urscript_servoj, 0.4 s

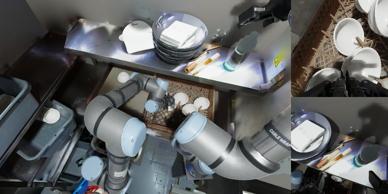R joints 44 -102 42 -53 -69 -43, 373 -356 746, 51 -1 -86, 2 -100 3, 88. L joints -121 -113 -98 -196 -84 -126, 444 -151 115, 53 -44 -72, -84 -18 -51, 5. Camera -86 38 1063, 51 -3 -86, -5 -100 0
servoj([0.7704, -1.7793, 0.7355, -0.9257, -1.2021, -0.7537]) # right
rq_move(0) # right
servoj([-2.1124, -1.9670, -1.7033, -3.4208, -1.4683, -2.2067]) # left
rq_move(242) # left

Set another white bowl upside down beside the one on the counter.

servoj([-2.1467, -1.7287, -1.8565, -3.2127, -1.6485, -2.1117]) # left
rq_move(255) # left
